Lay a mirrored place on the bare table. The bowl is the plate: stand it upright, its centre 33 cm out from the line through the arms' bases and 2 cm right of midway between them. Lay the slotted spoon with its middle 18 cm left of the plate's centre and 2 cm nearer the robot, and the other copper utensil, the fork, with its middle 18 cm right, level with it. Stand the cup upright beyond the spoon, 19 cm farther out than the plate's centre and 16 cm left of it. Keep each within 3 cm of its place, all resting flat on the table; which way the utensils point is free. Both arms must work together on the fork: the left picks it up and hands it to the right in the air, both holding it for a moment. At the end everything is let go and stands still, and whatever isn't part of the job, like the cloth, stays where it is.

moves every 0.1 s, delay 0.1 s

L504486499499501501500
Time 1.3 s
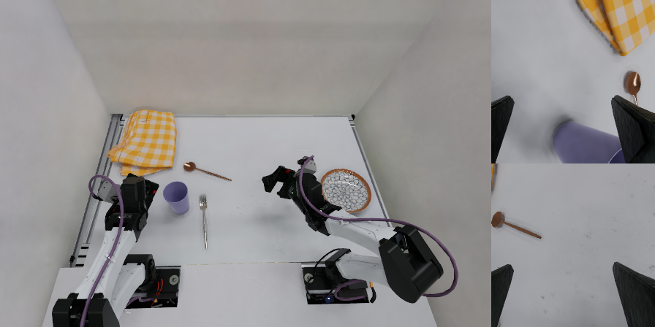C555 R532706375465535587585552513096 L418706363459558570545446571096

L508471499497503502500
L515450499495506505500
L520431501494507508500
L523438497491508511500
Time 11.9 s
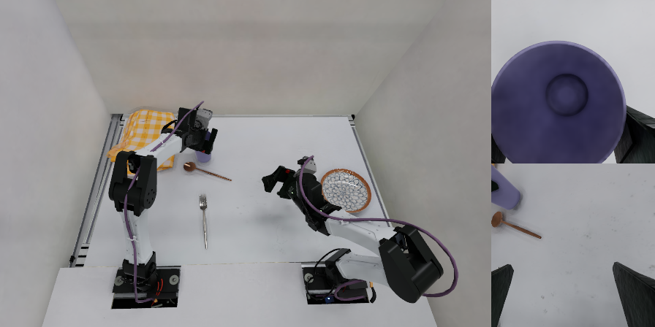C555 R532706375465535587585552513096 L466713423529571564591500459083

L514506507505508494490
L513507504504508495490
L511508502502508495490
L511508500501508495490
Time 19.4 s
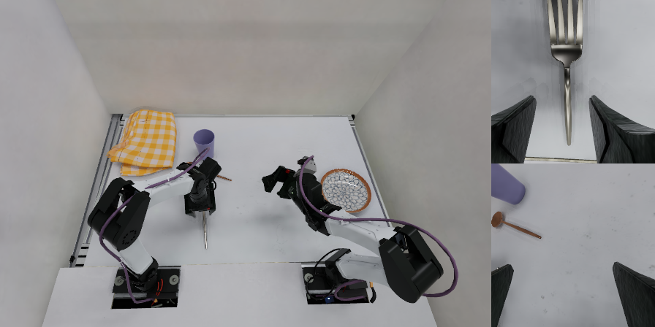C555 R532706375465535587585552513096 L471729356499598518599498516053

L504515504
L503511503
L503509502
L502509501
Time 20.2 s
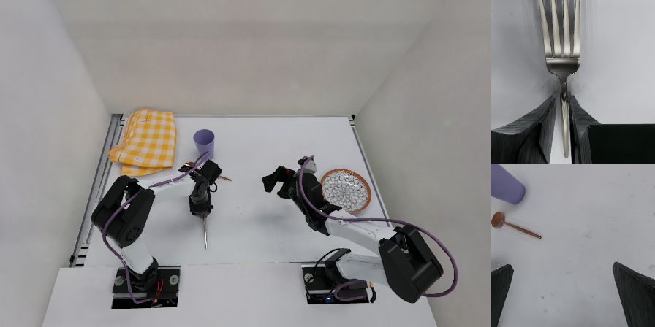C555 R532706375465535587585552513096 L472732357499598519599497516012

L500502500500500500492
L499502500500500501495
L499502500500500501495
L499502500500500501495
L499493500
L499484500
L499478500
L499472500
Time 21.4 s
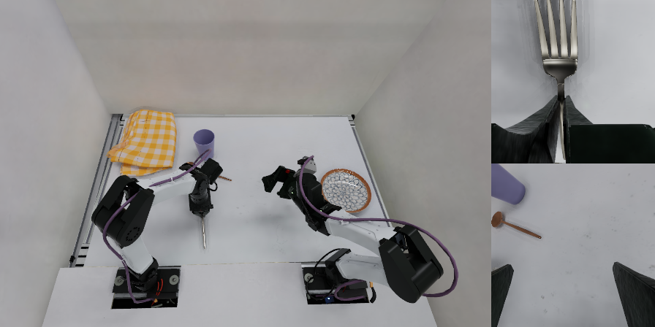C555 R532706375465535587585552513096 L471730356497598517599500517007

L504480503502500497495
L504480504502500497495
L505480504503500497495
L505480504503500497495
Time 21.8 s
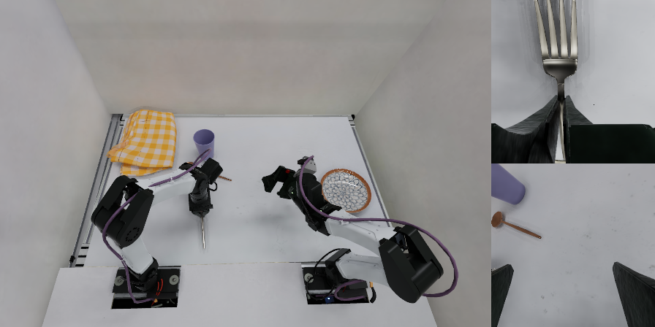C555 R532706375465535587585552513096 L471729356496599517599501516007

L505482504503500497495
L503489502
L501497499
L500502497
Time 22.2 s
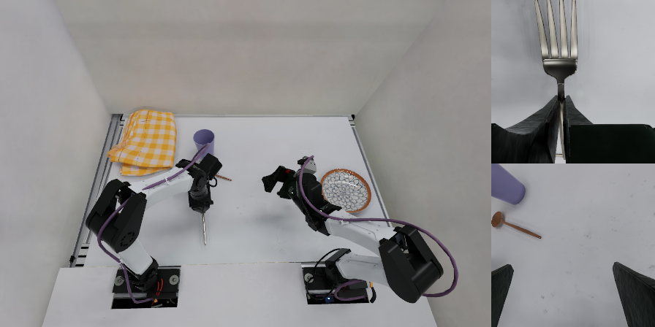C555 R532706375465535587585552513096 L472724358499598521599498516007

L500503498
L501503499
L501503500
L501503500
L501503500
L501502500
L501502500
L501502500
L501502500
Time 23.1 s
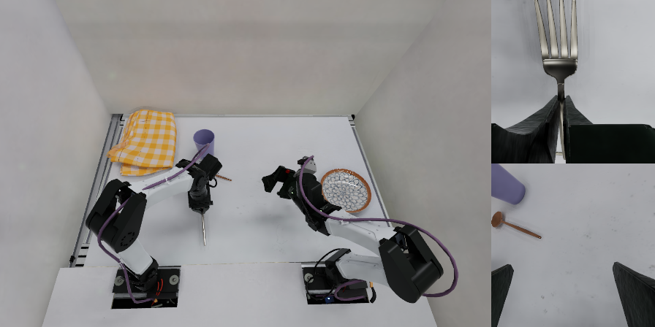C555 R532706375465535587585552513096 L471724357498598520599499516007

hold
hold
hold
R496500495501497496460 L507497505501498500495
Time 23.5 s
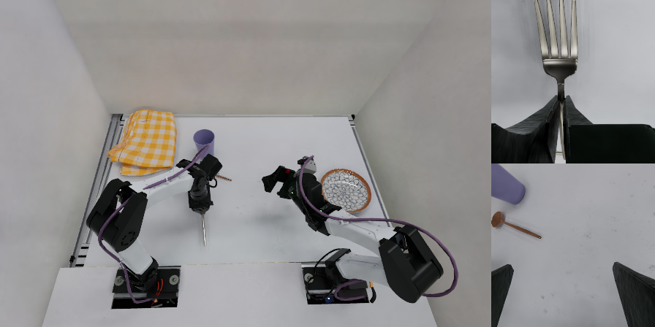C555 R532706375465535587585552513096 L472724357498598519599499516007

R493500490501494492460 L513494509502495500495
R488499483502491486460 L522488516504492500495
R485498477504488481483 L527483520505489501495
R485495476506487478487 L526481522506487503495
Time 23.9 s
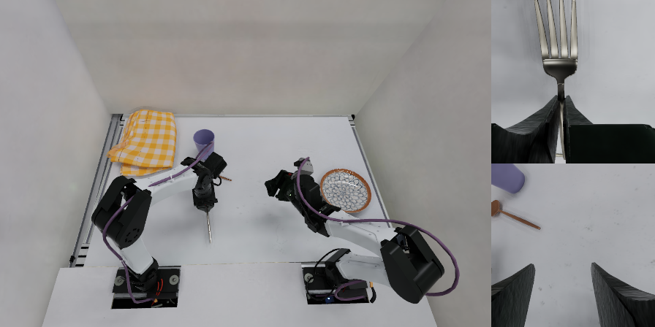C555 R530708372462538585587546518049 L477723360500598521598496520007

R486492478508487477500 L524482521505485505495
R487491480509487477500 L520483520505484506495
R488491480509488476500 L519483519505484507495
R487492481510488476500 L518482519505484507495
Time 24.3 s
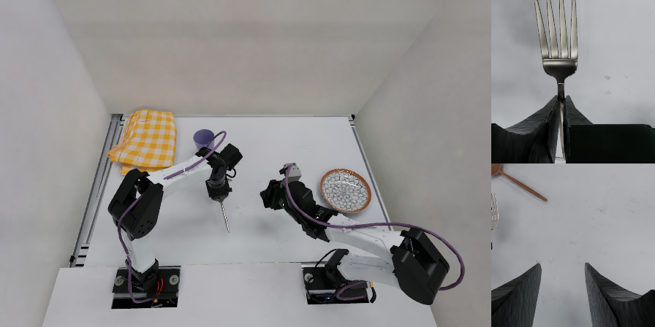C555 R525708363456541580590527535041 L488718368498597526595494530007

R486492482511489478500 L516483518505484507495
R491493489509493483500 L507487512503487507495
R490496494508495486500 L502489509503489508495
R488497499507497488500 L498491507502491508495
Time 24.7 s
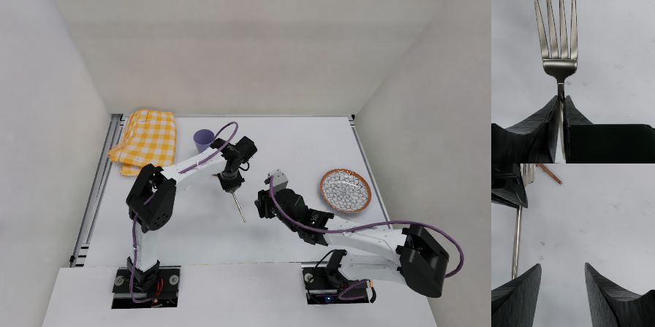C555 R521708357453542577587508549041 L497713375494595529591493541007

R484497500506497490500 L500490508502492508495
R486495501505498493500 L498492506502493507495
R488492504505500496500 L496493505502494507495
R489490506505501499500 L494494503502495507495
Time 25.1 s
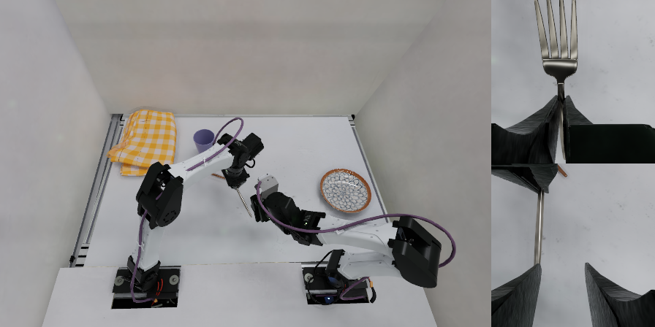C555 R518710355454545576585498553041 L500712378490595530588494547007

R488491506504501500500 L495493504502496506495
R487491506504501501500 L496493504503496506495
R487489506504501502500 L495494504502497506495
R486488506504501502500 L495494504502497506495
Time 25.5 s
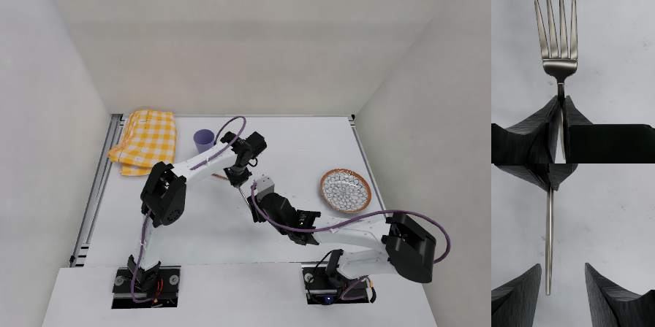C555 R516711355455546577585495553041 L502710379488595530586495550007

R486487507504501502500 L495495504502497506495
R489487506504501502500 L493496503502497506495
R491488506503501503500 L491496501502498506495
R494488504503501503500 L490496500502499505495
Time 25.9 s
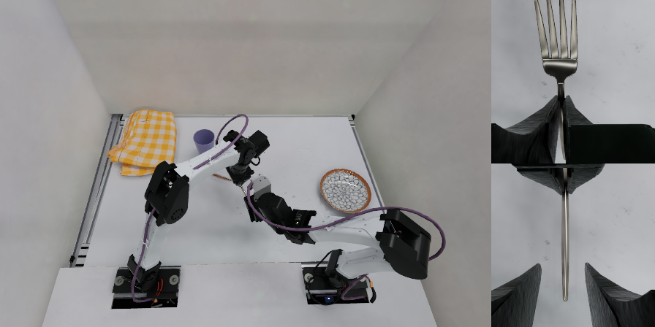C555 R514711356455545577585495553041 L503710380487594530585495552007

R494488504503501502500 L490496501502499505495
R494489504503501502500 L490496501502499505495
R494489504503501502500 L491496500501500505495
R495490504503501502500 L494496500501500503495
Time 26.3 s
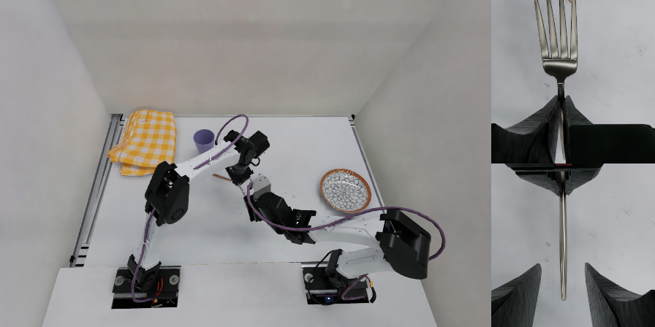C555 R513710356455544577585495553041 L502710380484594531585497553007

R497493503 L497497501
R499497501 L499498501
hold
hold
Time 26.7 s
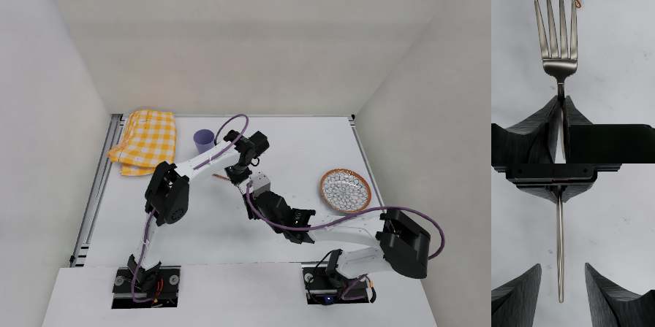C555 R512708357455542579586496552041 L500710380481593531585499553007

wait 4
L501499500
hold
hold
R497506504
R493511507
R491516509
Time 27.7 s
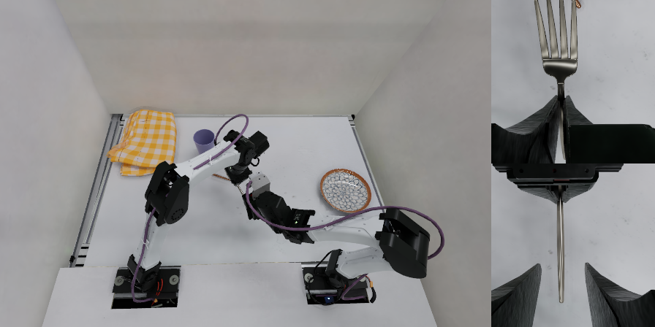C555 R512709357455542579585495552041 L500710380481593531585499553007

R492516509
R493511508
R495506508
R498507506
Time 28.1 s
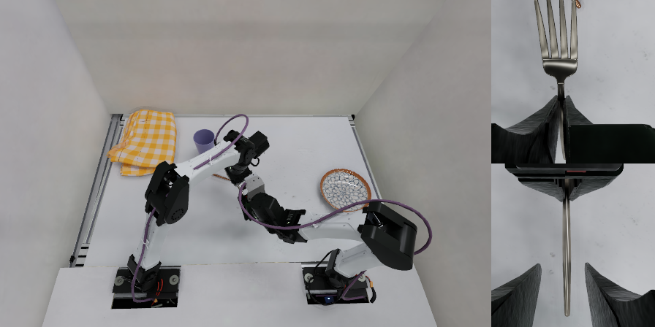C555 R509714358455543578585494552041 L500710380481593531585499553007

R500509505
R501511504
R503513503
R505514502
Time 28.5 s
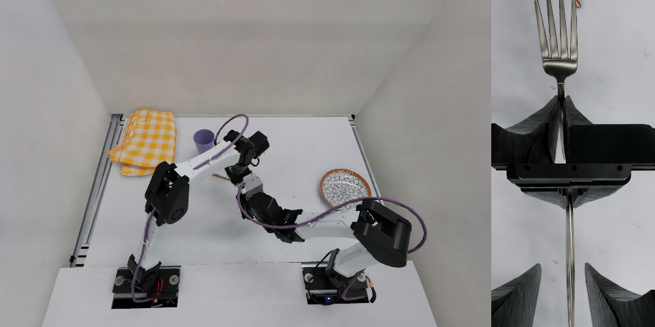C555 R507715360454541579585495552041 L500710380481593531585499553007

R506514501
R507514499
R508514498498499498500
R509514498497499498500
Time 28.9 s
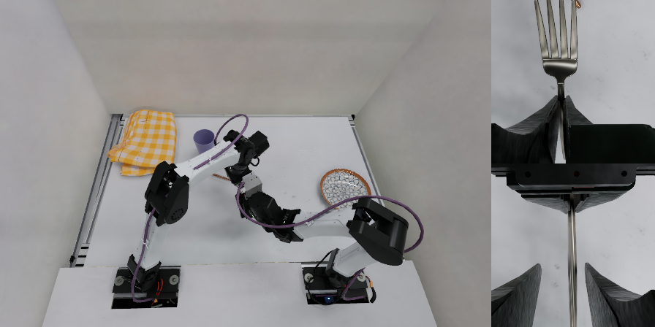C555 R506715361454539579585496552041 L500709380482593531585499553007

R509514498497499497500
R509515498497500497500
R508513497498500497500
R505509497498500498460
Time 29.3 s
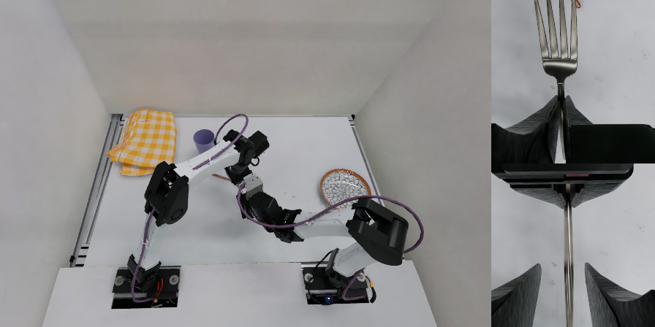C555 R507717361454541579585496552041 L500709380482593532585499553007

R502504499499500500460
R500500500500500500473
R500500500500500501493
R500500500500500501493
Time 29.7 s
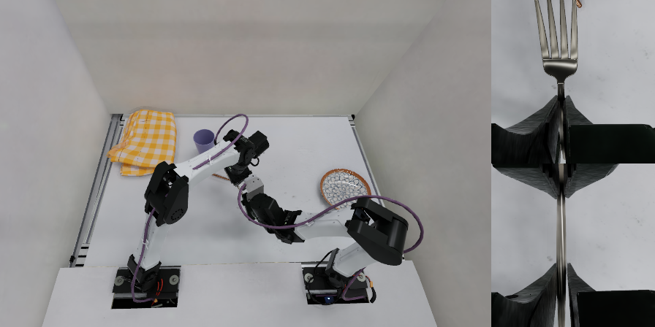C555 R509718361455542579585495552008 L500709380481593531585499552007

R500499500500500501493
hold
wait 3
L501500500500500500531
L501500501500500500531
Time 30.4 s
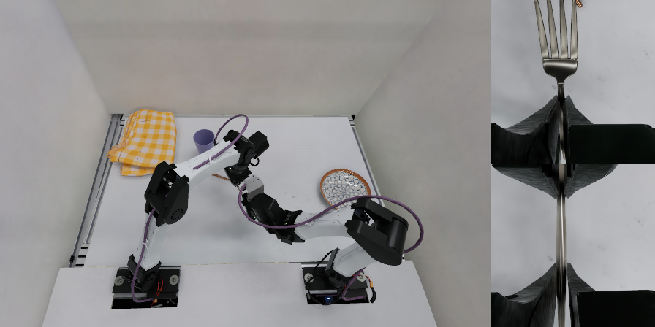C555 R508718360454542578585495552008 L500709380481593531585499553008

L501500501500500500527
hold
hold
hold
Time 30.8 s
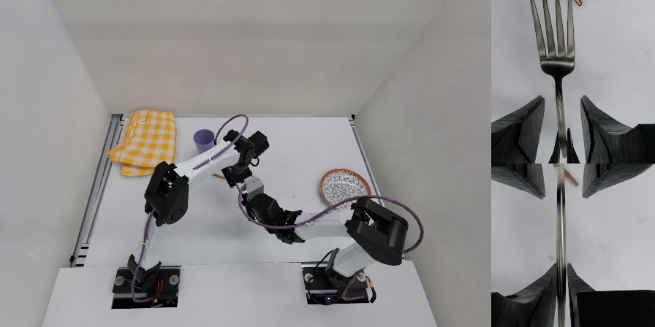C555 R508719360454542578585495553008 L500709380482593531585499552037

hold
L499485503
L497470504
L497471504
L483476502499499502500
L466486499497499504500
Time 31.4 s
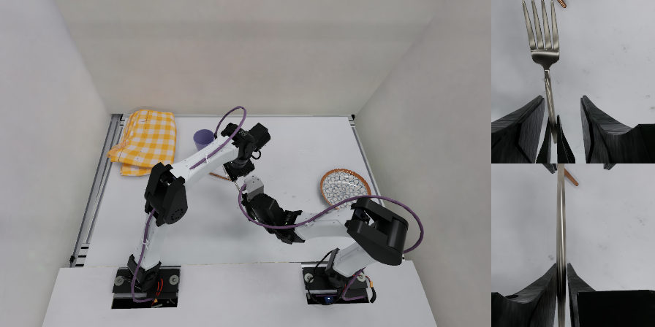C555 R508719360454542578585495553008 L503701382486593535585493552037

R509501501499503499493 L455496507498494502490
R518502502498506499493 L450500514501489499490
R531505502497510498493 L456509521505485495492
R542508502496514498493 L466517527508483493500
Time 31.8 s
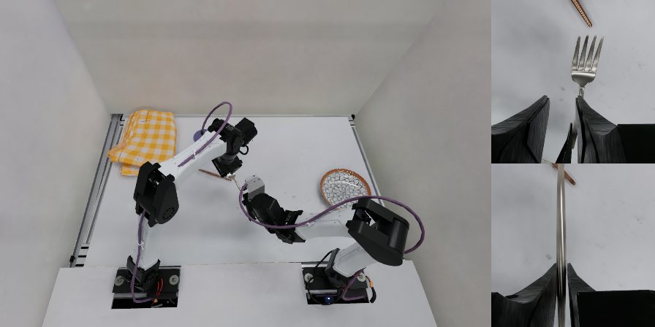C555 R510719361456543579586495551008 L490699384482593532580496559028

R548510501495516497493 L474522531510481491500
R549512500494516497493 L477523535512479490500
R550513500494516496493 L477521538514477490500
R550515499493516496493 L476519539515476491500
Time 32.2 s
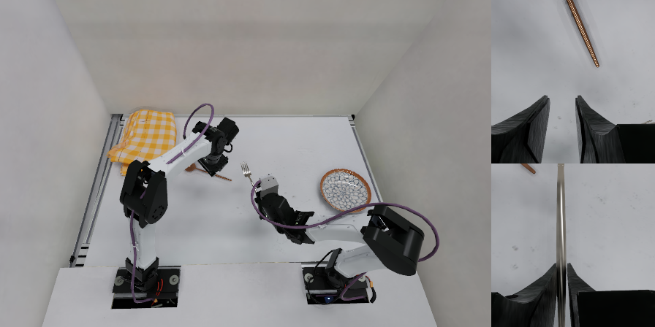C555 R522719362467545583592496538008 L479706390480592534568488573027

R551516499493516496493 L475519539516476492500
R551516498493516496493 L474520539517476493500
R551516498493516496493 L473521537517477495500
R550516497493516496493 L474521536517478496500
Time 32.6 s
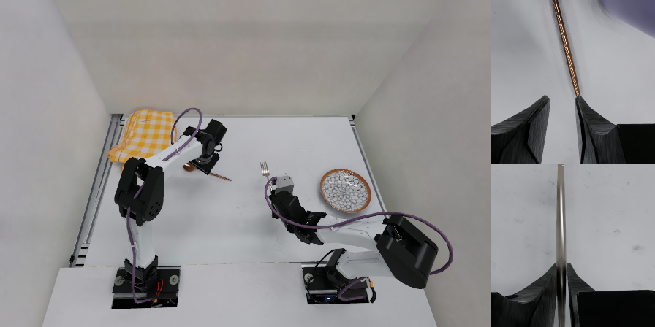C555 R536722363481550585597497524008 L471713399479590539549475584027

R547518497493515497493 L480520530514483498500
R542520496493513497493 L485520523511487500500
R531518495493510497493 L489518516507492501500
R520520495494506498493 L491519510504495502500
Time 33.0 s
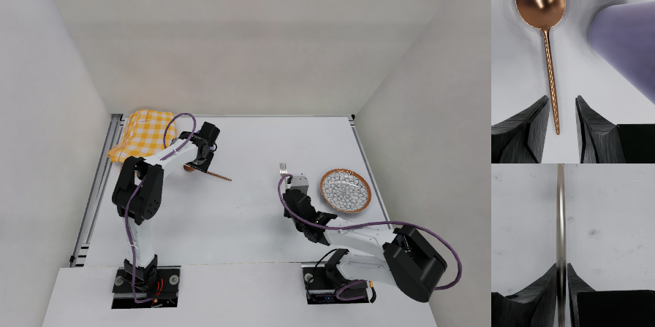C555 R549725364495553584600496508008 L466716405477586546535463586027

R512520495496503499493 L490520506501496503500
R509523495496502499493 L489520503500497504500
R505518497 L489519502499497504500
R500514499 L489518501499497504500
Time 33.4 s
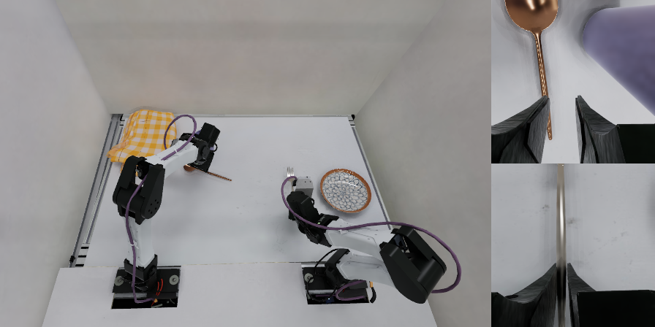C555 R554730362500557582600494504008 L466718407477585548533460586027

R498510500 L489516501499497504500
R497512500 L489516501499497504500
R498513499 L489516501499497505500
R498512500 L488516500499497505500
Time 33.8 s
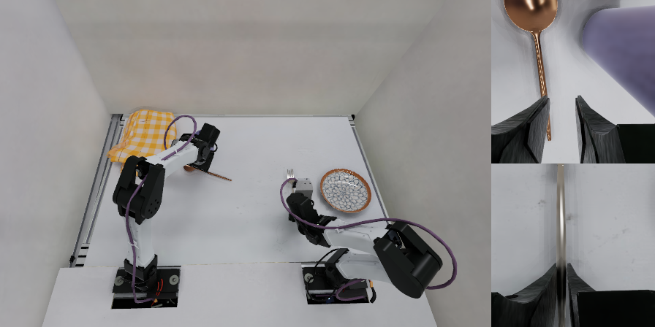C555 R555732362501557582600494503008 L466718407477584549532460586027

R498511500 L489515500498498504500
R497508500 L492509500499499503500
R498506500 L497501502
R498504500 L500498502
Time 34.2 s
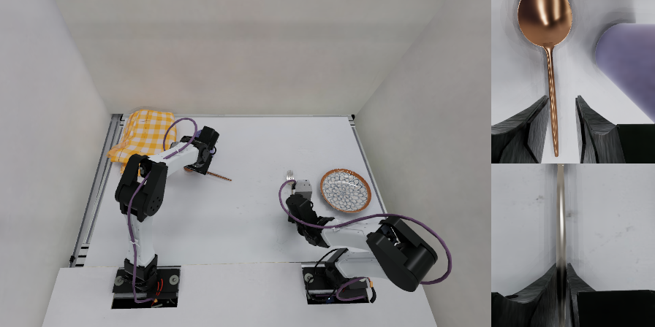C555 R555735362501557582600494503008 L463723407473585546532463587027

R498504499 L502498500
R499505498499499500529 L502498499
R499505498499499500529 L502499499
R500505498499500500526 L502499499
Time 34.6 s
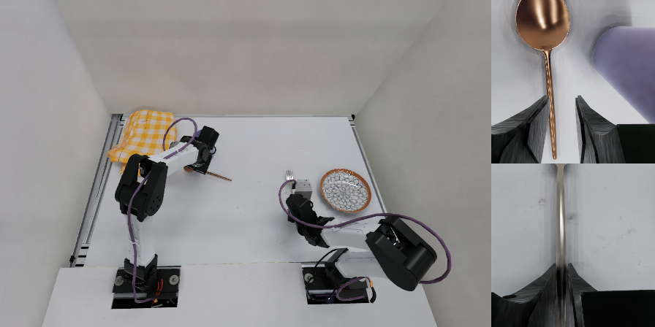C555 R554735363500556583600495503022 L463722407472584547531462587027

R500504498 L502499499
R500503498 L502499499
R501503497 L502499499
R501503497
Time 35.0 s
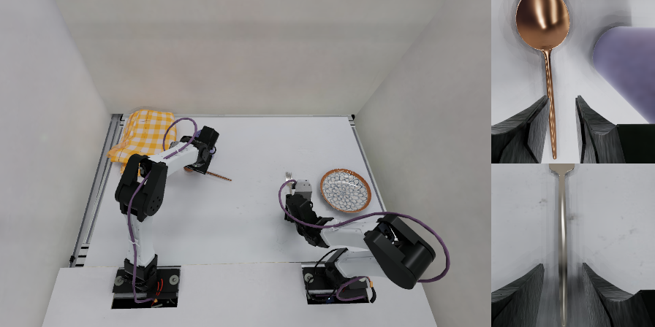C555 R554735363500556583600496503036 L463722407472584547531462587027

R501503497
R501503497
R502503498
R502503498
R502503498
R501503498
R502503498
R502503498
R502503498
R502503498
R502503498
R501503498
R501503498
R502489494 L500505498
R502475490498499498500 L500511497500499499500
R507462488494496494500 L499513496
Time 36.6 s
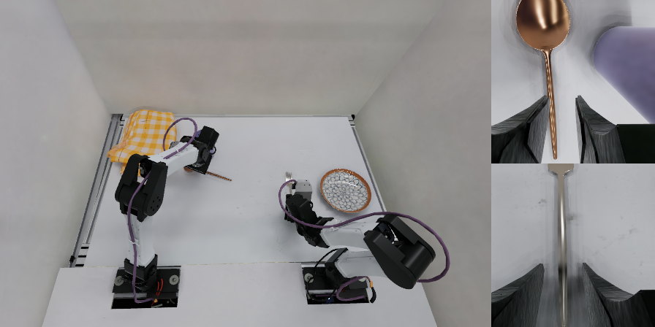C555 R554735363500556583600496502036 L463722407472584547532462587027

R509451491492494490500 L500512498
R511452500490492487500 L502506502
R515464501487490483500 L503503504502498498500
R522478500485490480500 L503502504502498499500
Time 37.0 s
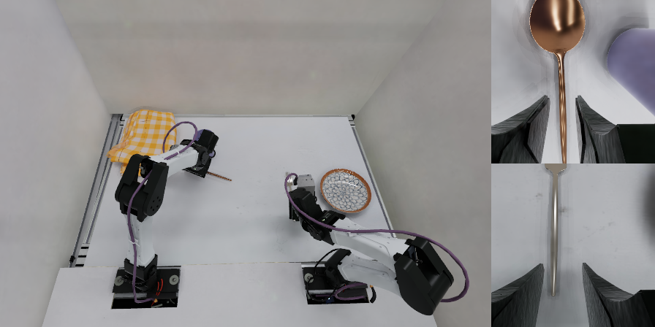C555 R557725359501562579599490506036 L462726405472584545532464588027

R521481501485488479500 L502502503
R518477504488488479500 L502502503
R517472507490488480500 L502502503
R517470509492489479500 L502506503
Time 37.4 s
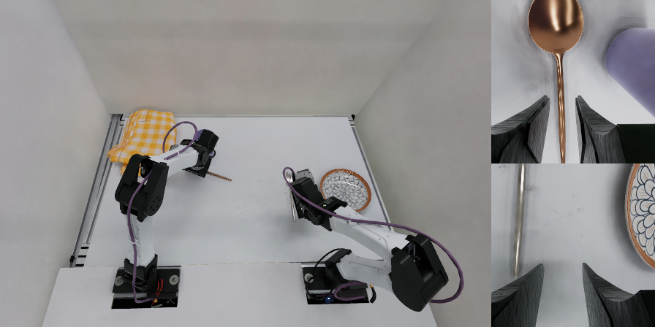C555 R566722357513575565593468519036 L462726406472584546531463587027

R520470510492491478500 L501510502
R521470511494493478500 L501514501
R523470512496494478500 L499518499
R521470512499496480500 L499517498
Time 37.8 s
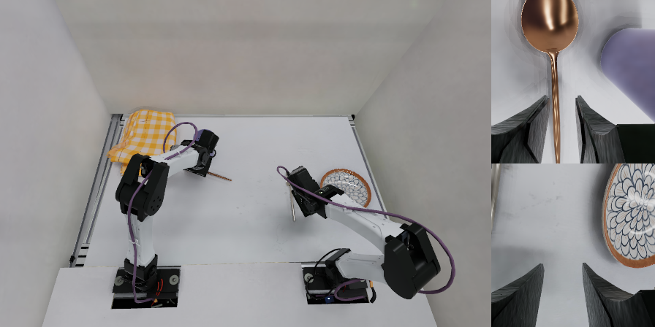C555 R572718357523580555583454532036 L463726407472584547530461587027

R519470513501497483500 L499514499
R514472513503498487500 L499510499
R510474514505498490500 L499508499
R506476514506499494500 L499508498
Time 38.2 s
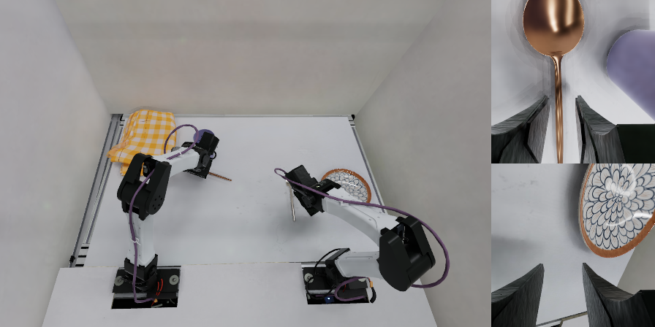C555 R577715356534579551573443538036 L463729407472584547530461587027

R503478515507499497500 L499507498
R501478516508500499500 L499507497499500501473
R499479516508500499500 L498507497499500501473
R499479516508500500500 L498504498499500501483
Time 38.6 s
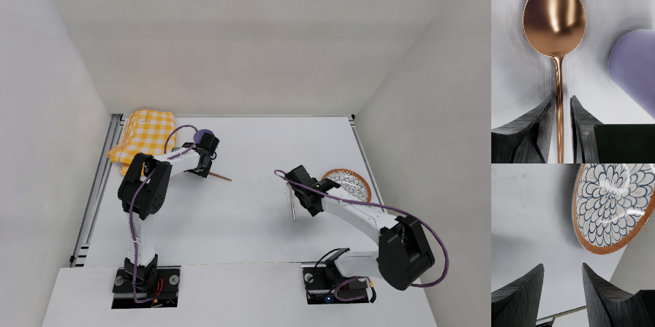C555 R579714356537578551570441540036 L463730407472584547530461587012

R499481514508500500500 L498503498499500501495
R500488509505500500500 L498503498498500501495
R500494505503500501500 L498503498498500501495
R499496503503500501500 L498496498
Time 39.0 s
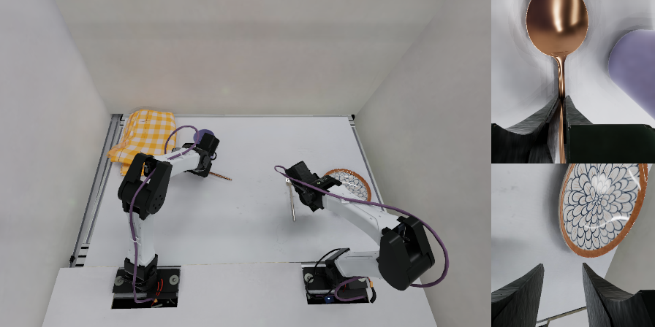C555 R579711359538575554569438537036 L463730407472584548530460587007

R498497503503500502500 L498490498
R497498502 L498486498
R498500501 L498486498
R498501500 L499482499
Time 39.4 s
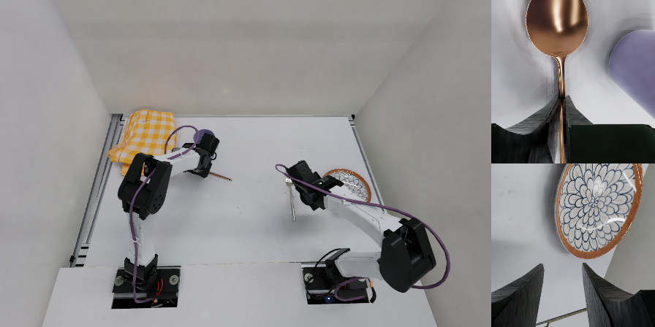C555 R579710360537574556570438536036 L463730406472584547530461587007

R499501499 L500480500
R499502499 L500477502
R499502499 L501474503
R499502499 L502474505
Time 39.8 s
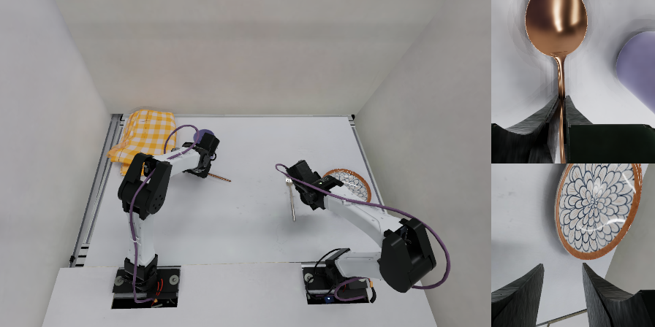C555 R579709360537574557570438535036 L462730405470585544530465589007

R500502499 L503472507504500498495
L504469509505500497495
L504469510505500497495
R500502499 L504470510505500497495
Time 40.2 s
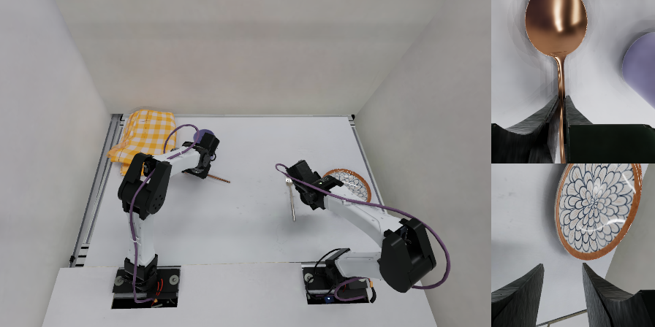C555 R578709360537574557570438535036 L461730404470586542530467589007

R500502499 L505470511506501497495
R500502499 L505470511506500497495
R500501499 L505471511506501497495
R500501499 L505470512507500497495
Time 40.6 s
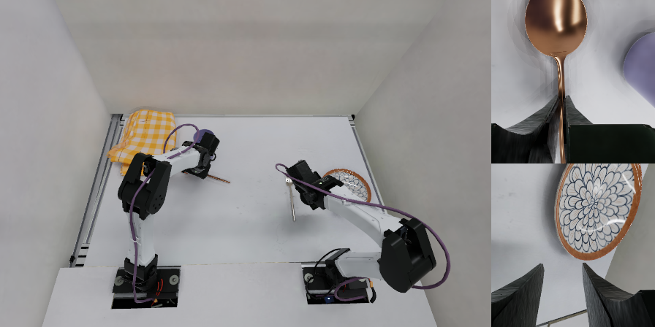C555 R578709361537574557570438535036 L461729403469586541531468590007

R500501499 L505472511507500497495
R500501499 L504479508505501497495
R499501499 L502491503
R500501499
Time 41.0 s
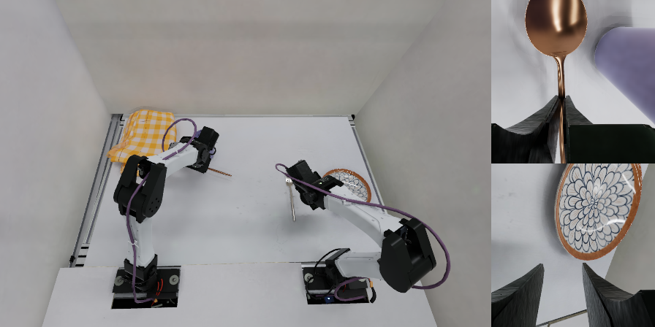C555 R578709361537574557570438535036 L463721406472584547530461587007

R500501499 L500507498
R500501499 L500507498
L500507498
L501506498
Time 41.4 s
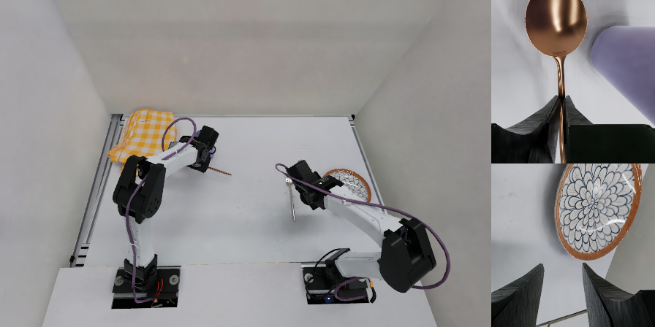C555 R578709361537574557570438535036 L463720407472583548530460587007

L501506498
L501506498
L500506498
L500506498
L500506499
L500505498
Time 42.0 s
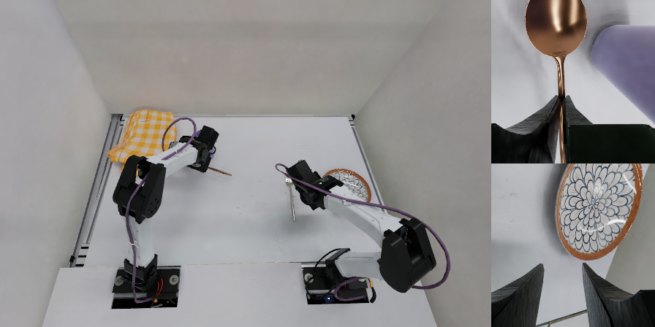C555 R578710360537574557570438535036 L463721406472584547530461587007

L500504499
hold
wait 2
L500501496500505500495
L500500493500510500495
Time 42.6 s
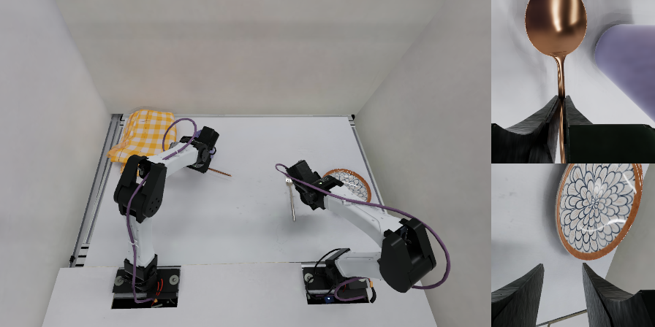C555 R578710360537574557570438535036 L463722406473584547531462587007

L500499488500517500495
L501490489502522499495
L502481492505525497495
L502476496507527496495
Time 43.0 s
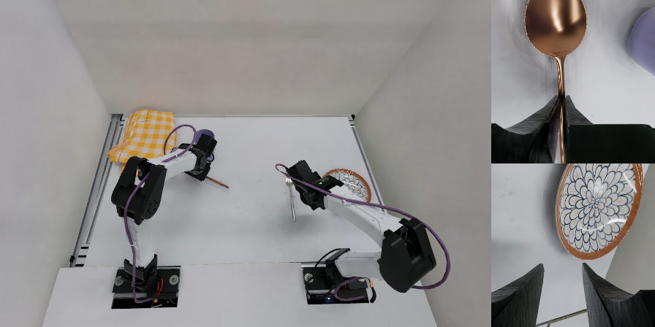C555 R578710360537574556570438536036 L463727399478587544545469584007

L503478496507528496495
L503482495506528497495
L504484494506529497495
L505484493506529497495
